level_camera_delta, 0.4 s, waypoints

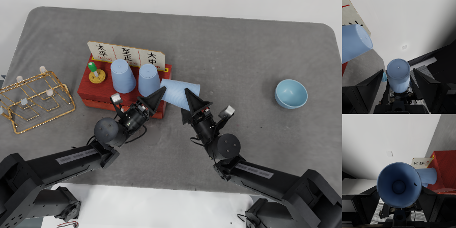R 54 631 315, -52 -20 83, -13 98 15, 74. L -13 622 323, 69 -17 71, 10 -94 -32, 77. Camera 876, 2 92 38, 100 -2 0

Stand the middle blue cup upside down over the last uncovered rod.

R500500500500500500481 L508500507499501500498
